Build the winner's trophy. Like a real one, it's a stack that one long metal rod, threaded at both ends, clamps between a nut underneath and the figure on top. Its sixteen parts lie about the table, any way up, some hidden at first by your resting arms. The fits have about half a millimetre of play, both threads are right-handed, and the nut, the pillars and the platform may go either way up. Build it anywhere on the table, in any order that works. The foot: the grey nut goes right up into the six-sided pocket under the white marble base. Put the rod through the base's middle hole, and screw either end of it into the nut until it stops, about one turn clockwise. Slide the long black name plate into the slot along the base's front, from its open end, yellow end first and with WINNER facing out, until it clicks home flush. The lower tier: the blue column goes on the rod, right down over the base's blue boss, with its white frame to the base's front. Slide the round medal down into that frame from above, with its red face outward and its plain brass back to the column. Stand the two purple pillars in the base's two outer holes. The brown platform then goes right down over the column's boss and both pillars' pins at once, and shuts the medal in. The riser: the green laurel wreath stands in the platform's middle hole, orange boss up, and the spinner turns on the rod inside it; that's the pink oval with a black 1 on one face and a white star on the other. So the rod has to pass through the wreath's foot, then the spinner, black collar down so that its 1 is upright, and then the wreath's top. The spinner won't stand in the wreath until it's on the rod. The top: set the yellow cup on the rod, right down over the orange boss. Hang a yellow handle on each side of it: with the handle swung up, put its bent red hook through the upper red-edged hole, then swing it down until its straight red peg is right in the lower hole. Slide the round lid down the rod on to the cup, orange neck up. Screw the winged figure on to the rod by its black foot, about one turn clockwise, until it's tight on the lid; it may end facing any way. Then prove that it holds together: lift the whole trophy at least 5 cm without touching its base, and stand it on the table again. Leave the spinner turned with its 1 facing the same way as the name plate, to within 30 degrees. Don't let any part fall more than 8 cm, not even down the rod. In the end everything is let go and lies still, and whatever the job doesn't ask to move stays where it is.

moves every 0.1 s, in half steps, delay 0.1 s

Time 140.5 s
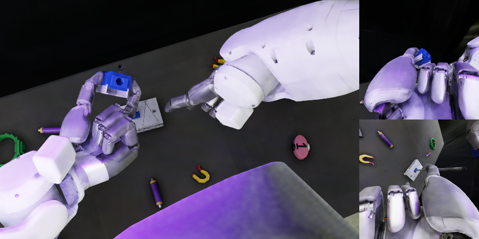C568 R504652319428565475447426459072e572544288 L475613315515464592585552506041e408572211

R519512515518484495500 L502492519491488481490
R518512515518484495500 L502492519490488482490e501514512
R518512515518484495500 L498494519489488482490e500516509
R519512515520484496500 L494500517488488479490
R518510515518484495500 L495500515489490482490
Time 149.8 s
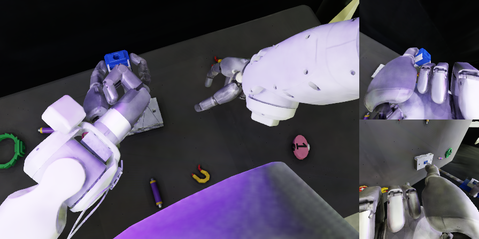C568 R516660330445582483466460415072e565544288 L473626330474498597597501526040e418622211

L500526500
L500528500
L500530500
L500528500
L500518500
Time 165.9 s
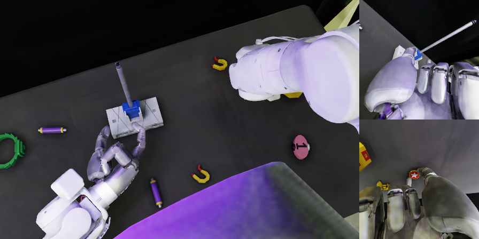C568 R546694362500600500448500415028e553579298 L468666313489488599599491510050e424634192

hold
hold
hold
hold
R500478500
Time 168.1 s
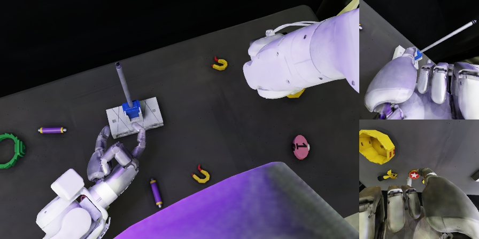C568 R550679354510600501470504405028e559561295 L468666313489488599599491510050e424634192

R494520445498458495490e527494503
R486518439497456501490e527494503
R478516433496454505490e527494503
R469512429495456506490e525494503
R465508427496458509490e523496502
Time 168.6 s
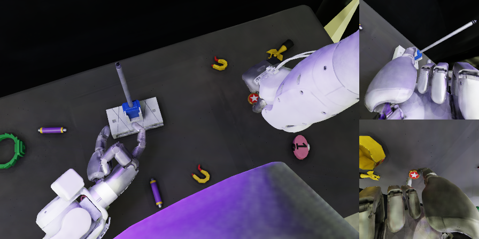C568 R545684335508600502516501401028e566560296 L468666313489488599599491510050e424634192

R465504431497464512490e522496501
R468500439495470511490e517498501
R474498455497478507490e513498500
R486498474499488506490e509498500
R495498491e504500500
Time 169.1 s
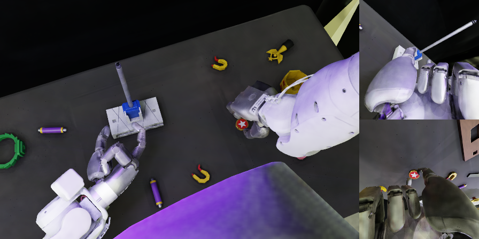C568 R539684323500600501536500407028e569559296 L468666313489488599599491510050e424634192

hold
hold
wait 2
R500504500
R500506500
R500506500500498500490
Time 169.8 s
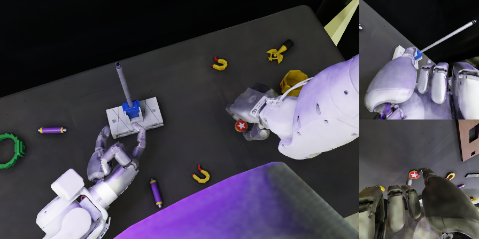C568 R539685323500600501536501407028e569559296 L468666313489488599599491510050e424634192

R497506501e475502497
R498506499e470500498
R498506499
R500506500
R500506500
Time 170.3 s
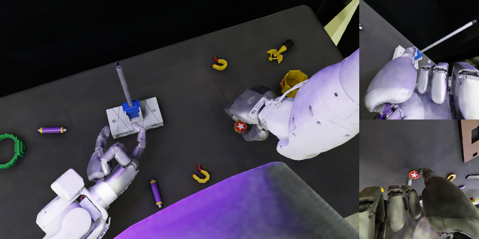C568 R538686323500600501537501407028e566560296 L468666313489488599599491510050e424634192

R500508500498498499490
R500506500
R500504500e483502499
R500506500e481504498
R498508499
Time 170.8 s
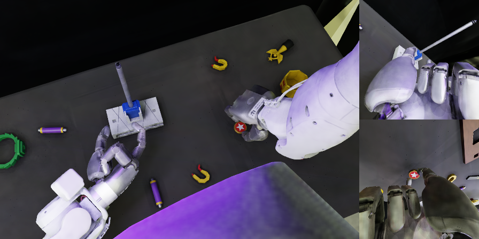C568 R538687323500600500538500407028e564561297 L468666313489488599599491510050e424634192

R500508500500498500490
hold
R500504500
R498506499
R498508499
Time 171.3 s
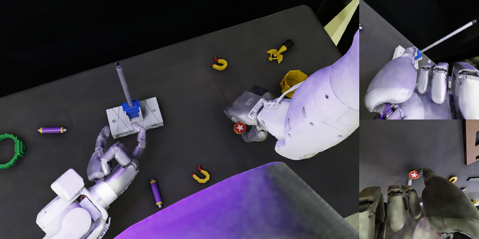C568 R539689323501600500538500408028e563563297 L468666313489488599599491510050e424634192

R500506500499498502490
R500504500
R500504500
R498506499
R498508499
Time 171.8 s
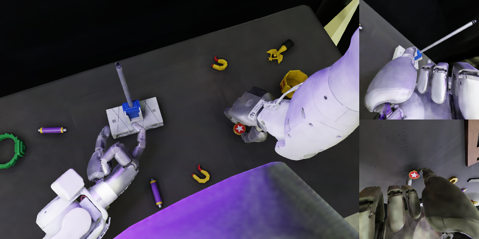C568 R538690323500600500539500408028e563564297 L468666313489488599599491510050e424634192

R500508500500498500490
R500504500
R500504500
R498506499
R498508499
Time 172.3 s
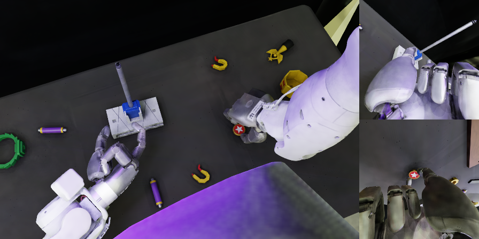C568 R538692323500600500540500408028e563566298 L468666313489488599599491510050e424634192

R500508500500498500490
R500504500
R500502500
R498504499
R498504499
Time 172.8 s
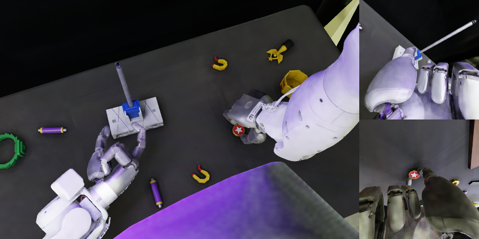C568 R538693323500600500540500409028e562567298 L468666313489488599599491510050e424634192

R500504500
hold
hold
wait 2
R498500499500500500514
R498500499500500500508
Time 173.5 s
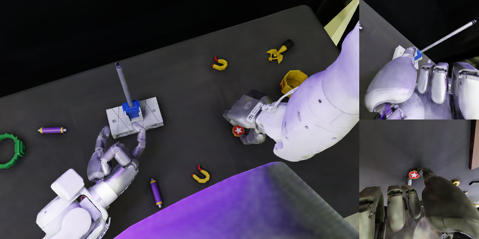C568 R538694323500600500541500409028e562567298 L468666313489488599599491510050e424634192

R500500500500500500508
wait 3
R500498500
R500496500
R500498500500500500511
R500500500500500500511
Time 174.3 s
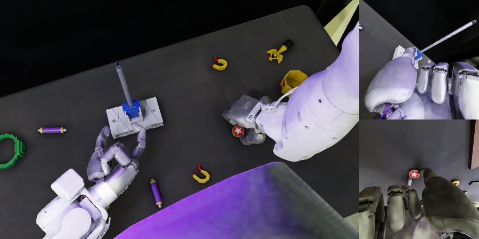C568 R538693323500600500541500409039e562567298 L468666313489488599599491510050e424634192

R500500500500500500506
hold
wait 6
R500480500
R500460500
R501458503
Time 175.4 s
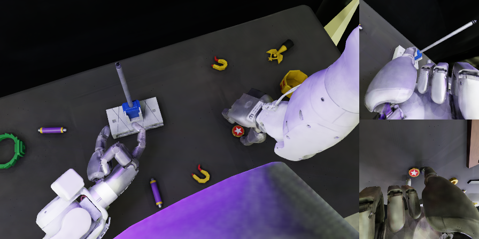C568 R538688323500600500541500409041e563563297 L468666313489488599599491510050e424634192

R502464501
R502482501
R500496500
hold
hold
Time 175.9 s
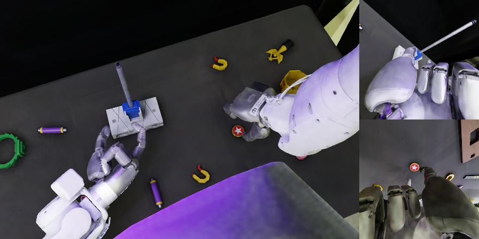C568 R538685323500600500540500408041e566559296 L468666313489488599599491510050e424634192

R503500499500504500500e513500501
R503496497500510500500e533500504
R501494498502510501500e538500504
R500496500e521500503
hold
hold
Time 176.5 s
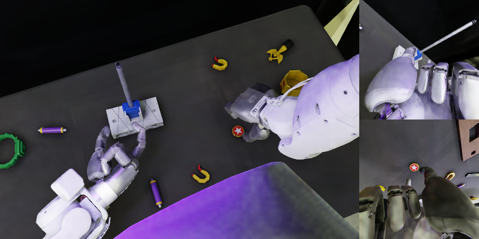C568 R539684323499600501536501407042e569559296 L468666313489488599599491510050e424634192

hold
hold
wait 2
R500508500
R500514500
R500514500
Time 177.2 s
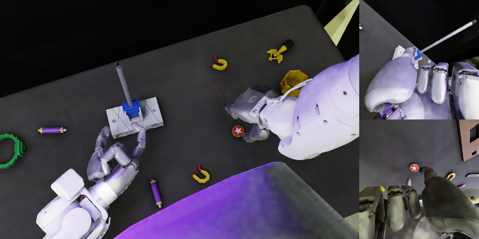C568 R539685323500600501535501407042e569560297 L468666313489488599599491510050e424634192

R500508500e476504500
R500508500e470504498
R497510501
R498510499
R500510500
